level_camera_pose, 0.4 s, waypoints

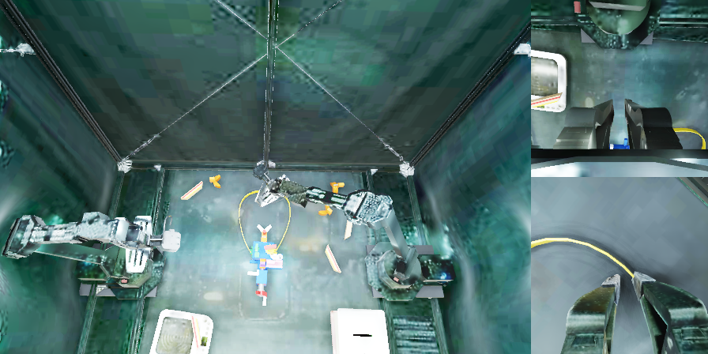R 28 1212 526, -29 91 31, 74 0 67, 9. L -315 955 230, 8 100 1, -1 -1 100, 10. Camera 1231, 2 90 44, 100 -2 0
R507803382471591531574500567009 L421739308508600501499499600010

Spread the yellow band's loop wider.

R507804386471591531574500567010
